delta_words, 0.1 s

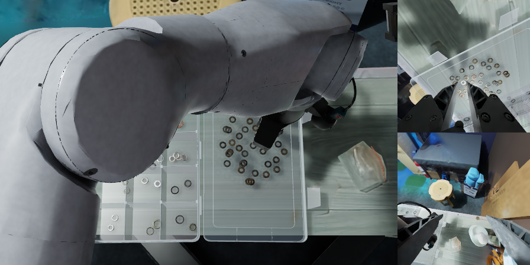R 206 567 302, -7 84 54, 99 0 13, 82. L 26 808 252, -16 99 1, -44 -6 -89, 17. Camera 843, -9 96 28, 100 10 0

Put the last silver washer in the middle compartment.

L left 1 near 2 ccw 2 close 1
